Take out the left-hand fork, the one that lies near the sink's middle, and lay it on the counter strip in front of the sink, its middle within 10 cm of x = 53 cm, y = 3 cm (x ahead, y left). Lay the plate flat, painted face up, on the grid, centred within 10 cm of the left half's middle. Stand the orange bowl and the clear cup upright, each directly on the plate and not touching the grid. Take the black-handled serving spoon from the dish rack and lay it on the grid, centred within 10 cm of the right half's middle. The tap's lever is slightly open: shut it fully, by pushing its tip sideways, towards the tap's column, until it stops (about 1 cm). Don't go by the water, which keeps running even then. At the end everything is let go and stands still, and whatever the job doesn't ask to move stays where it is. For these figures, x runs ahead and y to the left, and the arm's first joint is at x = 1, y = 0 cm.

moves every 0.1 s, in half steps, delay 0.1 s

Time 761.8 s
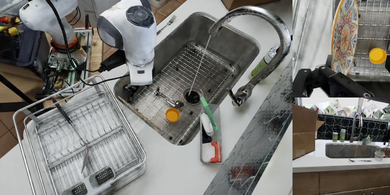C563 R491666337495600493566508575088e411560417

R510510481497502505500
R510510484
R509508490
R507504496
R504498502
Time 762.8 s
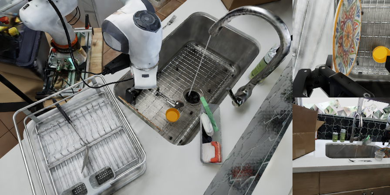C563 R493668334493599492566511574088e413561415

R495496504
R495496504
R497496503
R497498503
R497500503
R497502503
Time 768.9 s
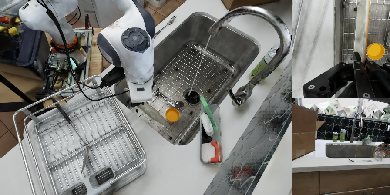C563 R495670331502600502566497575005e415562411

R504478520
R500488518
R498492517
R498492517
R500490516
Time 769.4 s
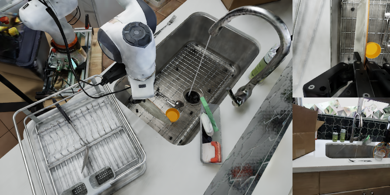C563 R496668333502600502565497576005e414562412

R499492511
R499494508
R497498505
R497502503
R496504501
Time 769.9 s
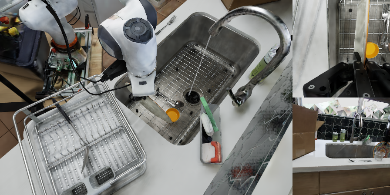C563 R496666334502600503566497575005e414561412

R496504501
R496504501
hold
hold
hold
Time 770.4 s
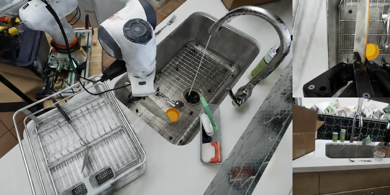C563 R495667335502600503566497575005e414561413

hold
R502500496
R502500496
R502502496
R502502496
R509504505502500496495
R520506515505500493495
R541512536513500487495
R559518555520500483495
R564520558520496483495
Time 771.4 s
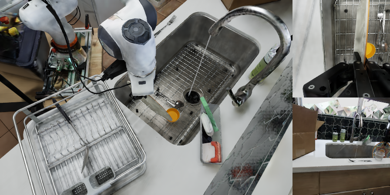C563 R499667339507600507568490573005e414561413

R568524560520496481495
R573528559522494479495
R577530561523494478495
R560526544517494483495
R560530544517496483495
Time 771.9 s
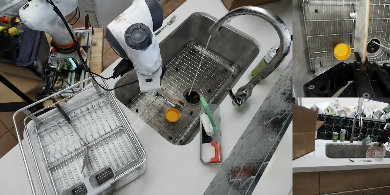C563 R509670350517597519566474571005e416562412

R564532548519496482495
R571536558520496481495
R560530544516494484495
R561536545514494483495
R564538548517494480495
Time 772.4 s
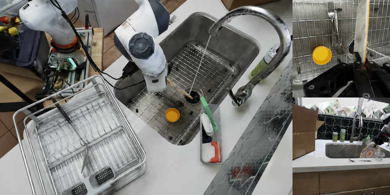C563 R519674359526592530563460567005e419564410

R573542556519496479495
R557536544516496484495
R560542544516496484495
R562544547516496482495
R570548553519496479495
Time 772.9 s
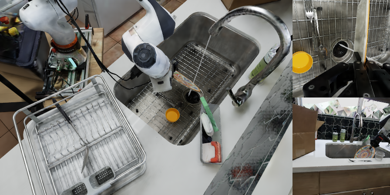C563 R529681369536584540558447562005e424566407

R559542542514496483495
R560546541516496484495
R566548544516496482495
R575552549519496479495
R566542536514496483495
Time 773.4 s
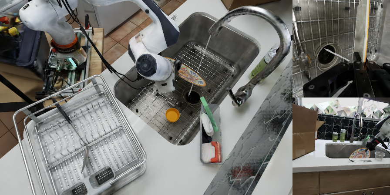C563 R537689379543577548552436556005e429570404

R569546536514496483495
R573546538516498482495
R581550547519498479495
R568542537516498482495
R569548536516498482495
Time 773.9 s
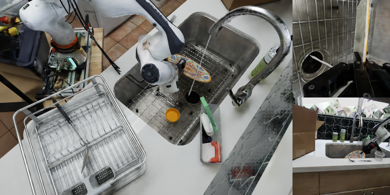C563 R546697388549568554547427550005e436576399

R569548536516498482495
R571548535515498480495
R564542530514498483495
R552542519511498485495
R545540510508498488495
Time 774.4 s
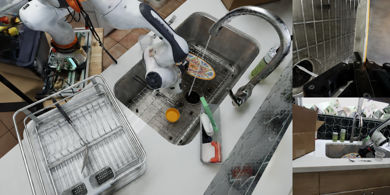C563 R552704394552562559542421545005e441583395

R538536505507500489495
R534530503507500489495
R532524504505500491495
R528522503505500491495
R527520501504500492495
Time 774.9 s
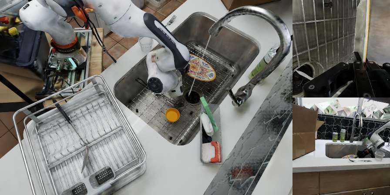C563 R554710396553559561541419543005e445588392

R524522501504500492495
R523522499504498492495
R521518501504498492495
R521514501502498493495
R520512502502498493495
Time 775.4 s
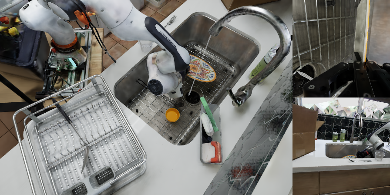C563 R555713395554558561540419543005e446590391

R517510502502500493495
R517510502502500493495
R517510502503500495495
R514508501
R511506501
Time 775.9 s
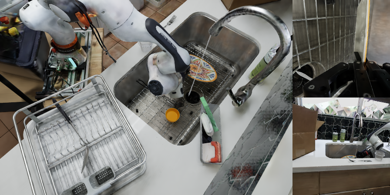C563 R557714396555557561538418542005e446591390

R507504499
hold
hold
R496498501
R496498501
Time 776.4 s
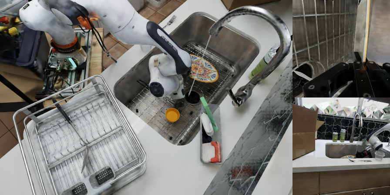C563 R558714395556556561538417541005e447593389

R496498501
R496498501
R496498501
R496498501
R496498501
R493510498497498503515
R489520496495498504515
R488536495492498506524
R486550493489498509515
R488562492488498510507
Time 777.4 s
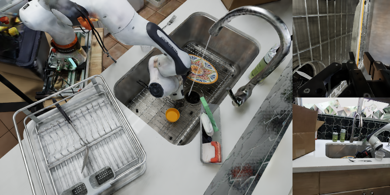C563 R557716395555557561539418542030e448594389

R492566494486498512500
R496552495486498509500
R502546493488498507500
R504540492488498507500
R502538490488498507500
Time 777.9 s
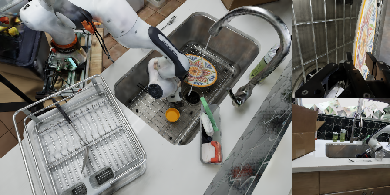C563 R555724394553561559542421545030e449596388

R501536489489498506500
R500534487489498506500
R500532484489500506500
R499530483489500506500
R498530486489498506500
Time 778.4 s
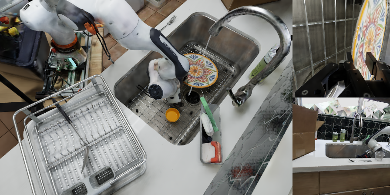C563 R554728393552564557543423546030e450598388

R501524489491498505500
R504520492491498505500
R505518493493498504500
R505516493493498504500
R505516493493498504500
R506514495493498504500
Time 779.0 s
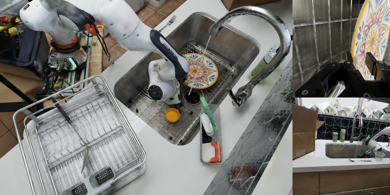C563 R553729392551565557544424548030e451598388

R505512496495500504500
R504508499
R502504499
hold
hold
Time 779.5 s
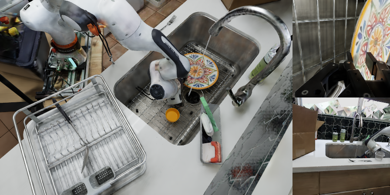C563 R554731392550567555544426550030e452599389

hold
hold
hold
hold
R492490494498502501500
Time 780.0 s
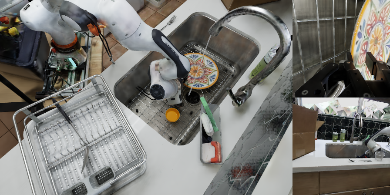C563 R554731391550567555545426549030e452599389

R483482486497504503500
R468464462495512509500
R453446443493518516500
R440438431489524522500
R433436429488528526500
R438448447488526523500
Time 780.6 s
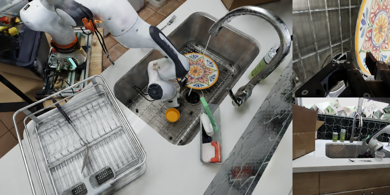C563 R551727381550572548555431547030e450595390

R436456452488528526500
R435464450486530527500
R441470461489524525500
R440474453489526525510
R437476446488530526510
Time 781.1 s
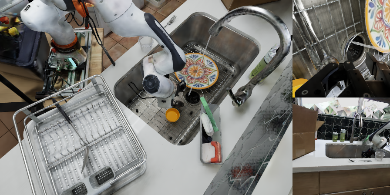C563 R543721368545583533572444540031e446586396

R444482458489524522507
R442486455489526525500
R439490449488530526500
R449492464491524520500
R450494461491526520500
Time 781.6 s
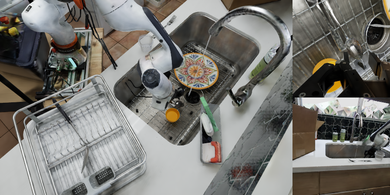C563 R535719356537591519586459530040e446583400

R448496460489528522500
R451498463491524520500
R453498469491522518500
R458498475493520516500
R461500478494518515500
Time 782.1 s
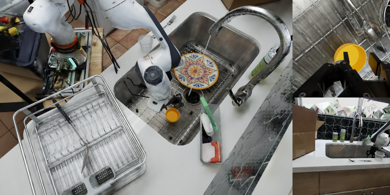C563 R529719347527596509594472517040e447583403

R466502481495514512500
R471504487498512510500
R474506493499508508500
R475508495499508508500
R475508495499506508500
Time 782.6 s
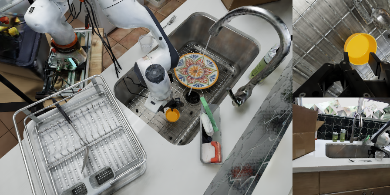C563 R525719342522598503597478509040e448583405

R478508495499506508500
R479508497499506508500
R483508501501504507500
R485508504
R488508507
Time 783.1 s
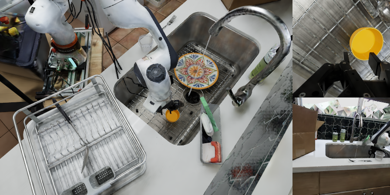C563 R523719339518598499598482505040e449583406

R489506509
R489506509
R489506509
R491506508
R492504506
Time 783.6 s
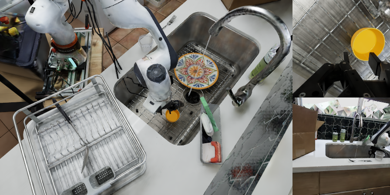C563 R522720340518598500598483505040e449583406

R494500505
R497500503
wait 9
R503510503
R504524505
R507540505
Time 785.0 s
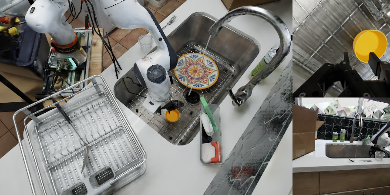C563 R522720340517599501598483505040e449584406

R511550504
R516548500
R520544493
R524538491498500494500
R525534487499502493500
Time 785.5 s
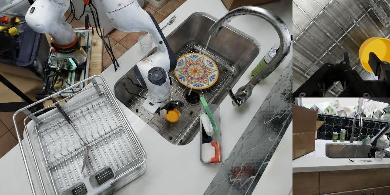C563 R520727343514599502599486506040e452586406

R527530485499502493500
R527528485499502493500
R527528485498500491500
R527528485498500491500
R525526487499500493500
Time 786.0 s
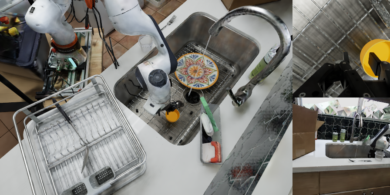C563 R521730343514599502599486506040e453589405

R524522485499502493500
R524516485499502493500
R523512486499502493500
R521510488499502493500
R521510488499502493460
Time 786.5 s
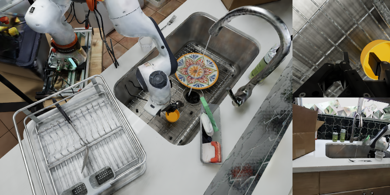C563 R522732342514599502599486506040e454590404

R521510488499502493460
R517510489499500493463
R511508491499500496473
R506506495499500498482
R503502500500500500491
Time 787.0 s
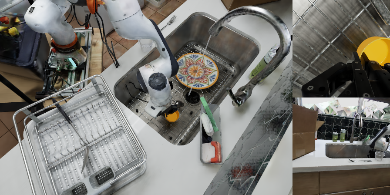C563 R524733340517598501598483505004e455592403

hold
R498502504
R498500504
R498500504
R498502504
R498500504
R498502504
R498502504
R498500504
R498500504
R498500504
R498500504
R498500504
R497500503
R497500503
R497500503
R496500501
R496500501
R494500499
R494500499
R494490499
R494480499
R495454504
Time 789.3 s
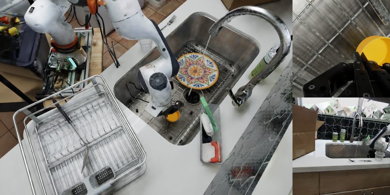C563 R525733341517598501598483506004e455591403

R496428508
R499420508
R498418510
R494438508
R491456505
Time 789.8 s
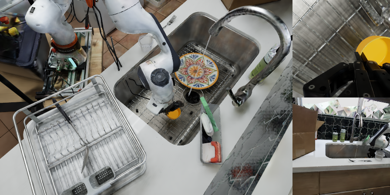C563 R525726342517599502598483506004e453588406

R490470501
R492476496
R496478495
R498476494
R499478496
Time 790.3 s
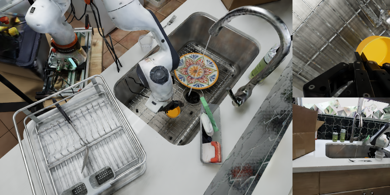C563 R524724343516599502598484505004e451586407

R499482498
R497490500
hold
hold
R503504497
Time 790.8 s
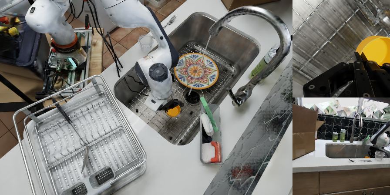C563 R524721343517599502598483505004e450584407

R503504497
R505504496
R505504496
R505504496
R505504496
R505504496
R503504497
R503504497
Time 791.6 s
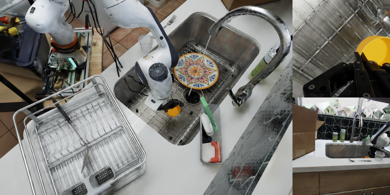C563 R524721343517599501598483505004e450584408

R512506511500498500496
R519506523
R537506547500494500496
R549506566499492498496
R554506575499490498496
R556506576500490500496
R553506576500490500496
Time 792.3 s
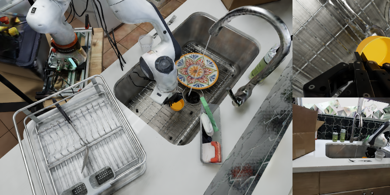C563 R531722353517599502598483510004e452584411

R556506573500490500496
R545504551500494500496
R548504551500494500496
R552504553500492500496
R558504561500492500496
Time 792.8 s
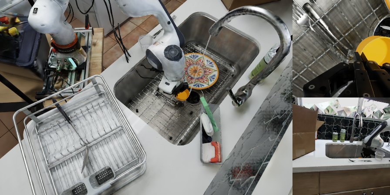C563 R540722368517599502597483516004e454585417

R549506550502494499496
R552506553502492499496
R556506555503492500496
R564504561501492502496
R552504550501494502496
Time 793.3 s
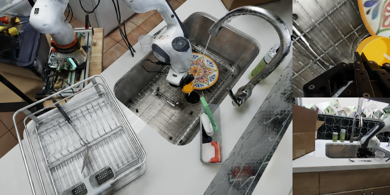C563 R549722379518598503596482521004e457587421

R553506555503492503496
R556506558503492503496
R562504563503490503496
R552504550505492503496
R552508553505492503496
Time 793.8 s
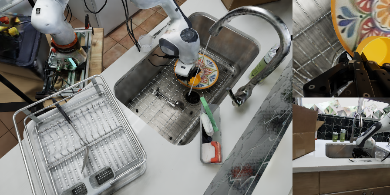C563 R558723389518598502595482525004e460590425

R551512549504492505496
R551514549504492505496
R544514544504494505496
R535524533504496505496
R525530521504496505496
